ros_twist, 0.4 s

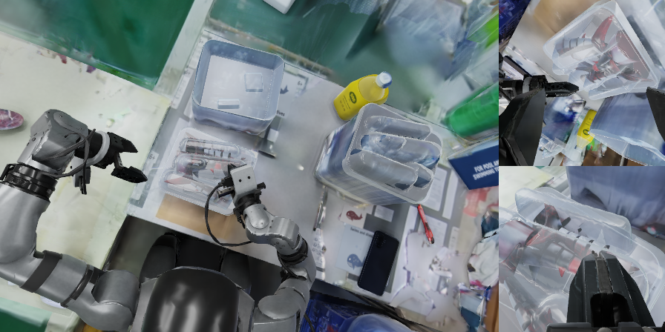R 300 -26 88, 74 44 -51, 51 -86 0, 0. L 255 173 164, -5 -64 -76, 74 49 -46, 76. Camera 151 30 843, 21 -13 -97, 16 -97 16

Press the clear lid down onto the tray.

right_twist: {linear: {x: -0.001, y: 0.000, z: 0.042}, angular: {x: 0.04, y: -0.06, z: 0.01}}
right_gripper: {position: 0.000}
left_twist: {linear: {x: 0.000, y: 0.000, z: 0.000}, angular: {x: 0.00, y: 0.00, z: 0.00}}
left_gripper: {position: 0.077}
